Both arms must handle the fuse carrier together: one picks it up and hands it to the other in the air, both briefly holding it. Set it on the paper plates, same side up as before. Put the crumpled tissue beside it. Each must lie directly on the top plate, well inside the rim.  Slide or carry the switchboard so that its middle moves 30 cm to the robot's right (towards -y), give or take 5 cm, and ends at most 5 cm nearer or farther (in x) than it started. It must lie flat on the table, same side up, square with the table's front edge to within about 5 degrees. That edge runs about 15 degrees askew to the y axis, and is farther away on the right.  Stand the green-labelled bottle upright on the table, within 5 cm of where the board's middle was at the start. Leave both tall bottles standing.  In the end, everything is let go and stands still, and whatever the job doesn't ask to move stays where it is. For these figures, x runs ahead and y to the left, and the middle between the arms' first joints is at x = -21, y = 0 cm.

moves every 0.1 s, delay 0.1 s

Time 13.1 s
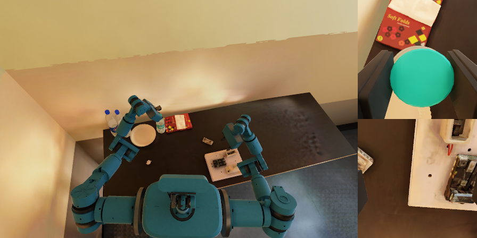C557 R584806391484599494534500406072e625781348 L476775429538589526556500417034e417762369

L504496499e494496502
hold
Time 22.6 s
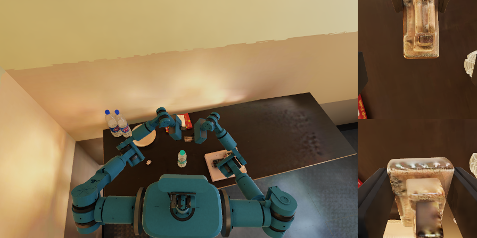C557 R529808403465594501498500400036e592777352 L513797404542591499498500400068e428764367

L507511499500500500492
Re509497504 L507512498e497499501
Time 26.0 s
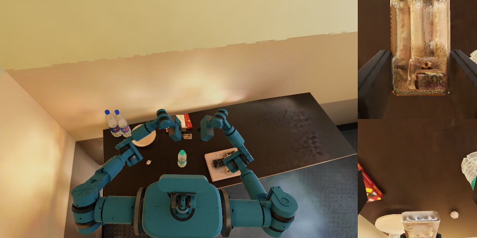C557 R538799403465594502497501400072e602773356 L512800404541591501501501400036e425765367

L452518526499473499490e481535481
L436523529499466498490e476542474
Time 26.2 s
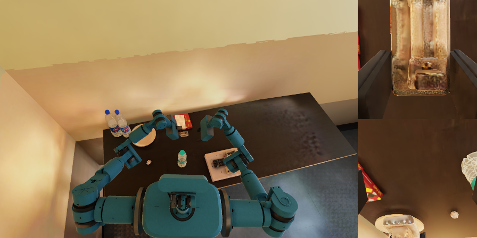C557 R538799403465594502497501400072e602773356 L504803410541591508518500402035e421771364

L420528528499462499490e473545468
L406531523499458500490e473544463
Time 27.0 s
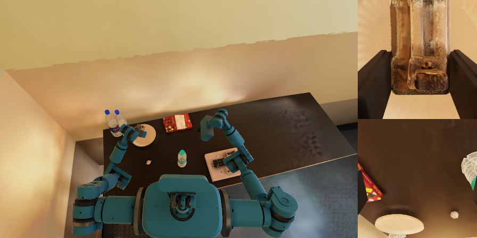C557 R538799403465594502497501400072e602773356 L434822421513591540595500469035e402800338

L497500499
hold
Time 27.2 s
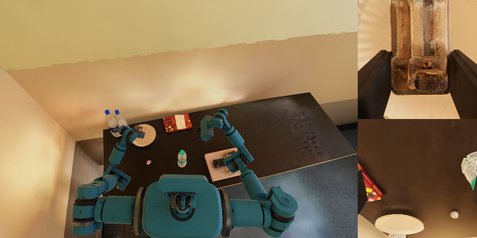C557 R538799403465594502497501400072e602773356 L432822421512591540596500471035e401801337

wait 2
L500506500
L500512500
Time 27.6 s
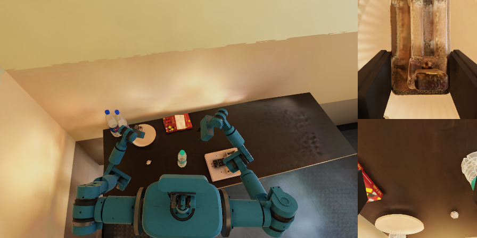C557 R538799403465594502497501400072e602773356 L432822421512591540596500471035e401801336

L499515500
L499515500
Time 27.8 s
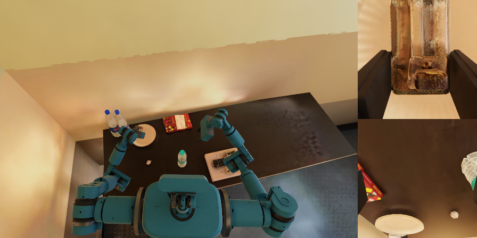C557 R538799403465594502497501400072e602773356 L432825421512591541596500472035e401802335

L500514499
L500514499
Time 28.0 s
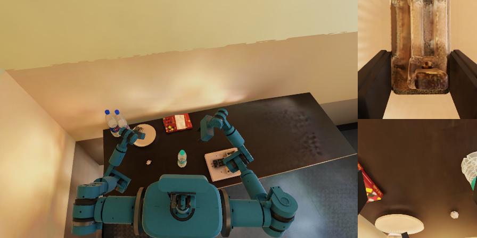C557 R538799403465594502497501400072e602773356 L432828421512591541596500472035e401803334

L500515499
L499509499
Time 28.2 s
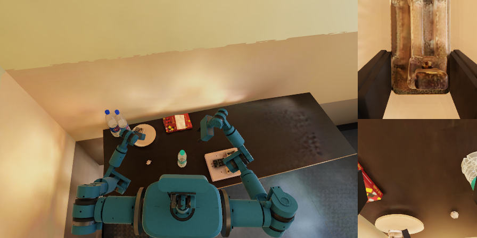C557 R538799403465594502497501400072e602773356 L432831421512591541596500472035e400804332

L499503499499500501519
L500500500500500501519
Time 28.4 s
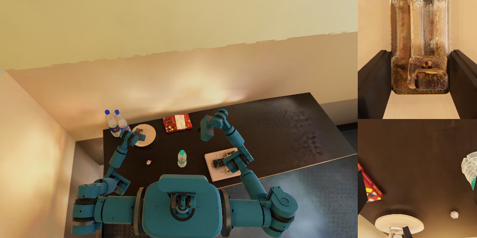C557 R538799403465594502497501400072e602773356 L432833421512591540596500472037e400804331

L501499501500500500515
hold
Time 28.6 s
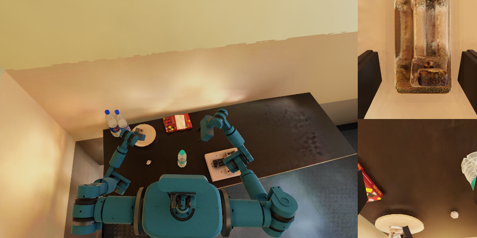C557 R538799403465594502497501400072e602773356 L431833421511591540596501472053e400804331

hold
hold
L501479497499500501519
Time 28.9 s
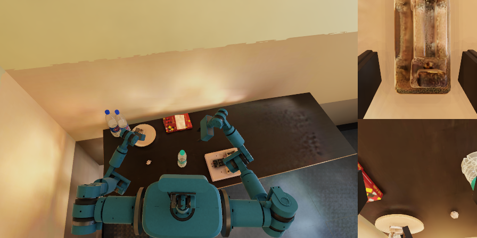C557 R538799403465594502497501400072e602773356 L431833421511591540596501472053e400804332

L502458495497500501519
L507459487491500502508
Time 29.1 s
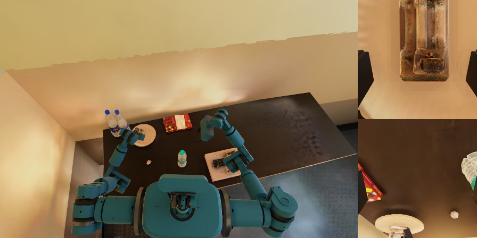C557 R538799403465594502497501400072e602773356 L431827420510592538596501472068e401802335

L511466478486500504500
L512469476484500504500
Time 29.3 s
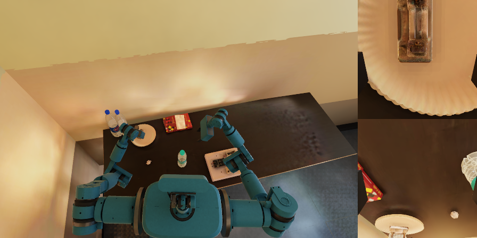C557 R538799403465594502497501400072e602773356 L432819416507595530596501472072e405797342

L513469476484500504500
L507482488492500502500
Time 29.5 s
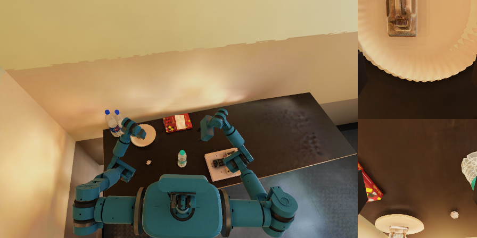C557 R538799403465594502497501400072e602773356 L435813409504598518596501472072e410792348

L504494499
hold
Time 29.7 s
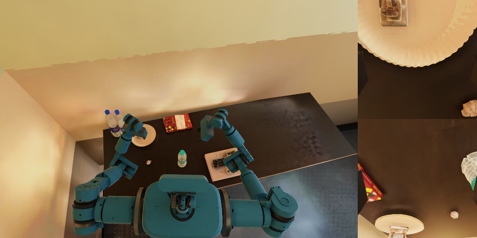C557 R538799403465594502497501400072e602773356 L437810408503599514596501472072e413789351

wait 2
L513515479494509504500e510507494
L538541430481530511500e532522477
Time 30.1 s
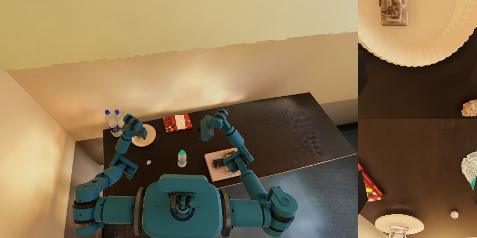C557 R538799403465594502497501400072e602773356 L437811406502599512595502470072e414790350

L552549398474544514500e547530463
L541534416480535510500e540523467
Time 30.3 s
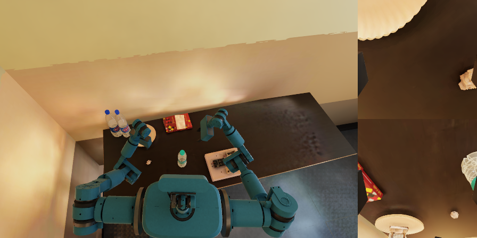C557 R538799403465594502497501400072e602773356 L445820388493600496583504445072e421794345

L517512464492514504500e517509485
L504502493498503501500
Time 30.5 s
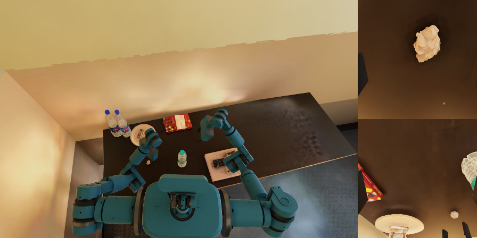C557 R538799403465594502497501400072e602773356 L452826373485598486570501428072e428799339

hold
hold
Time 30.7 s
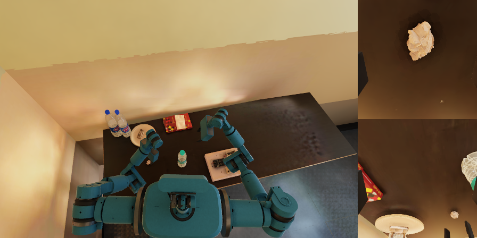C557 R538799403465594502497501400072e602773356 L453826373484598486569501427072e429799338

hold
hold
L499506499500500500476
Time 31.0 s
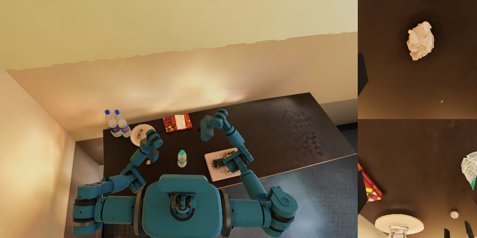C557 R538799403465594502497501400072e602773356 L453826373484598486569501427072e428799338

L498512498500500500476
L498514497500500500487
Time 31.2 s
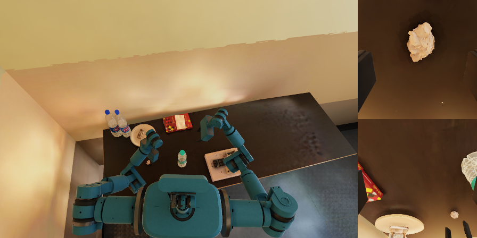C557 R538799403465594502497501400072e602773356 L452828373484598486569501428057e428799338

L498514497e480503501
L499509497e479500505
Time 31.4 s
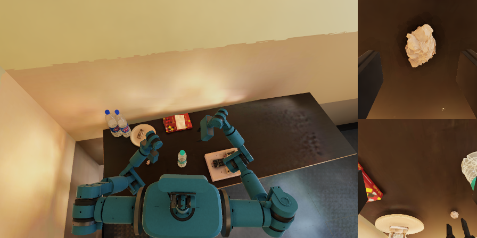C557 R538799403465594502497501400072e602773356 L452831372485598486569500428050e426800337

L497509499
L498512499
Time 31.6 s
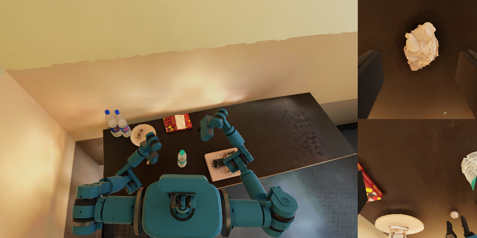C557 R538799403465594502497501400072e602773356 L452833371484598486569501428050e421801337

L498513499
L499514498e485501500
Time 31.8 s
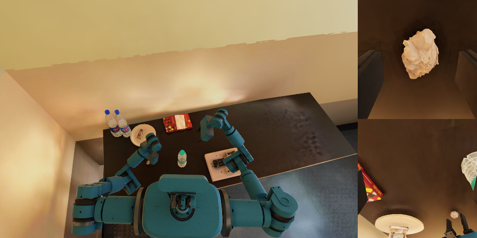C557 R538799403465594502497501400072e602773356 L452835371484598486569501428049e420801337

L499510498e485499503
L497503500500500500460
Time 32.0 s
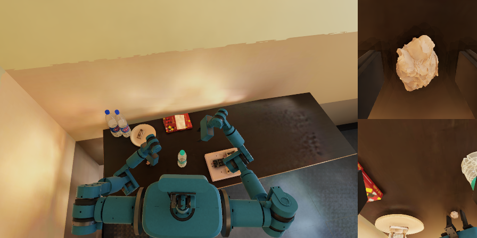C557 R538799403465594502497501400072e602773356 L451838371484598486569501427049e417802337

L499500500500500500460
L500500500500500500464
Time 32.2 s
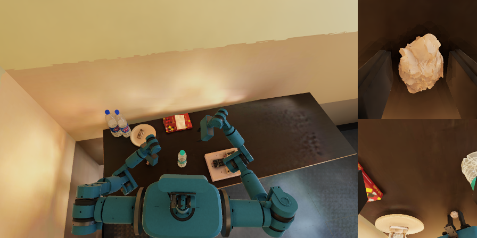C557 R538799403465594502497501400072e602773356 L451839371484598486569501427029e416801337

L500500500500500500479
L500500500500500500482
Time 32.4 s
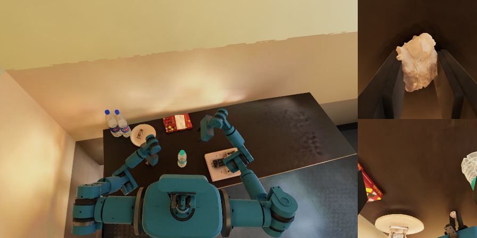C557 R538799403465594502497501400072e602773356 L451839371484598486569500427019e416801337

L500500500500500500482
L500500500500500500482
L500483502
L499465504
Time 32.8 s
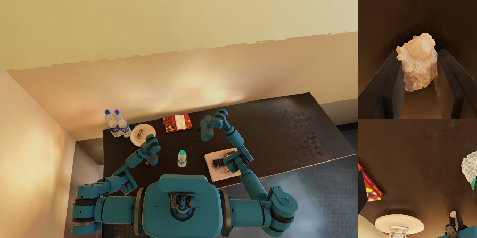C557 R538799403465594502497501400072e602773356 L451838371484598486569501427019e416801338

L497463516
L494469525e492474531
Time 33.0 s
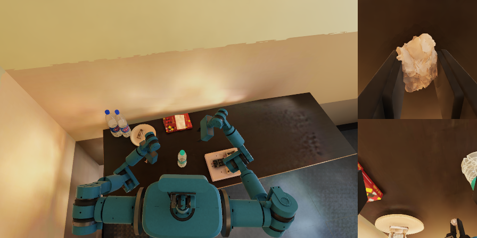C557 R538799403465594502497501400072e602773356 L450830372484598486569501427019e418798341

L492471529e487470533
L490471532
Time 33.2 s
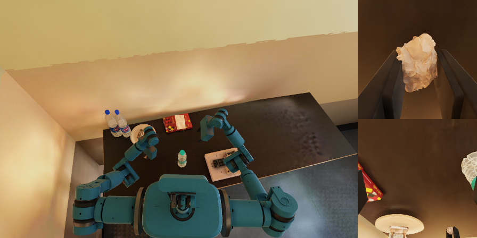C557 R538799403465594502497501400072e602773356 L449823378484598485569500427019e417792348

L495483518
L499495505
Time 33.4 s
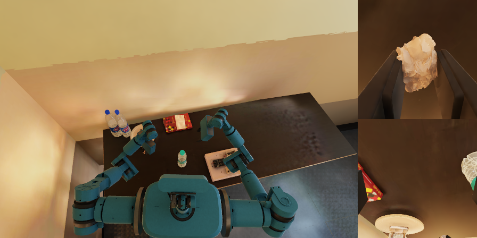C557 R538799403465594502497501400072e602773356 L448818384484598486569501428019e416788353

hold
hold
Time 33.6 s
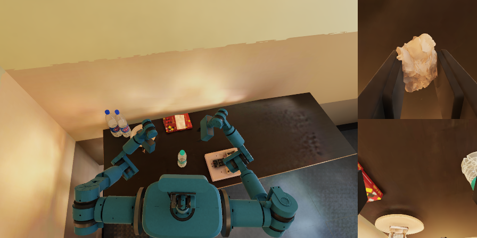C557 R538799403465594502497501400072e602773356 L447817384484598486569501428019e416787353

L501501508501496499490e499498502
L503504528504488497490e498491507
L503507552507478496490e496484513
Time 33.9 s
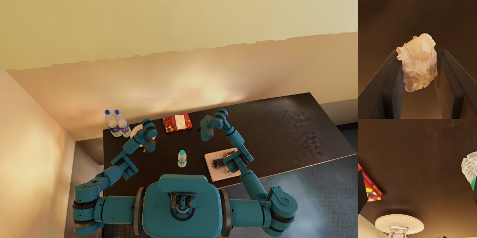C557 R538799403465594502497501400072e602773356 L449818387487598487572501431019e416786354

L497508568509472495490e495479516
L491506570509473495490e495478516
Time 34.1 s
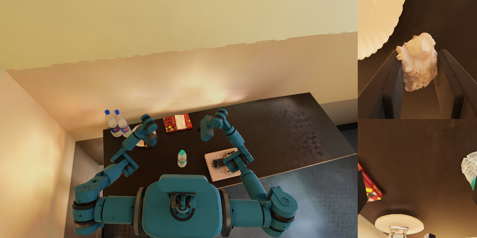C557 R538799403465594502497501400072e602773356 L450820400493599491584501446019e415782357

L487505560508478496490e496481513
L489502539505486498490e498487508
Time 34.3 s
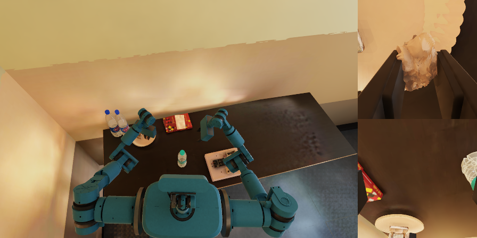C557 R538799403465594502497501400072e602773356 L448822415498600497593501463019e414778360

L495500514502494499490e500495504
L500499502
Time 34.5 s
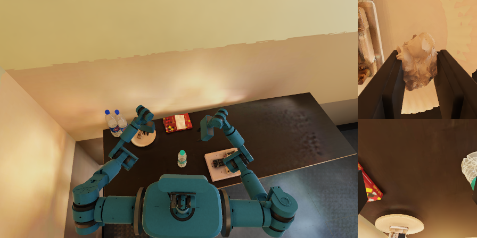C557 R538799403465594502497501400072e602773356 L446822421499600500596501471019e413776362

hold
hold
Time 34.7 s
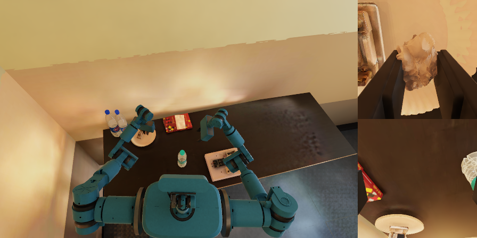C557 R538799403465594502497501400072e602773356 L446822422499600500596501471019e413776362

hold
L500506501
L499512501
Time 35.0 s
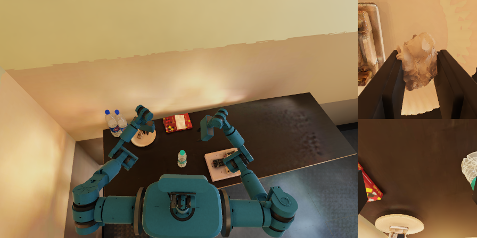C557 R538799403465594502497501400072e602773356 L446822422500600500596500472019e413776361

L499514499
L500515499
